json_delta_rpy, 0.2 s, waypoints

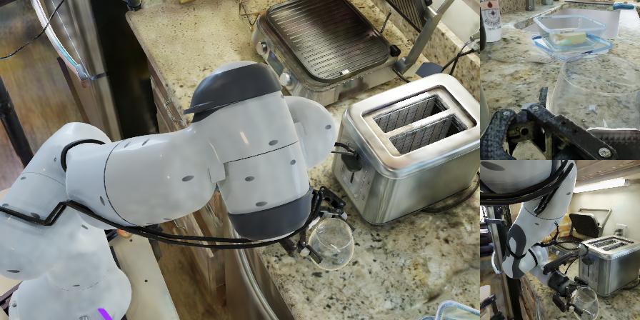R 442 -127 55, 32 -93 -18, -94 -33 1, 87. Camera 47 -547 1052, 25 55 -80, 91 -42 0

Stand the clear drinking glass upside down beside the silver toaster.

{"arm": {"rotation": {"roll": 0.0, "pitch": 0.1, "yaw": -0.2}, "grip": 0.54}}
